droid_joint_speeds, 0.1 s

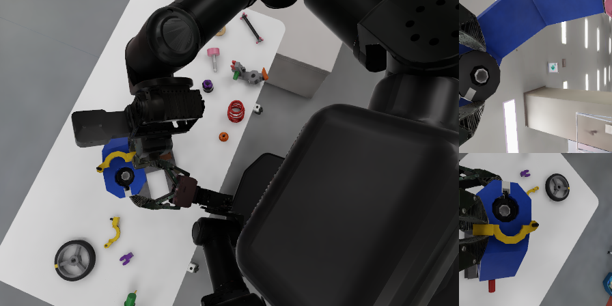R joints -66 -40 66 -121 -131 52 -72, 395 -4 340, 40 31 -86, 61 -79 0, 16. L joints -11 5 -54 -49 150 53 -85, 409 47 273, 86 12 50, -13 99 -1, 68. Camera 161 16 958, 7 -16 -98, -93 -38 0

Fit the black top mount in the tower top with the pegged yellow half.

[0.00, 0.00, 0.00, 0.00, 0.00, 0.00, 0.00, 1.00, 0.10, 0.08, 0.03, -0.26, 0.18, -0.07, 0.20, 0.71]
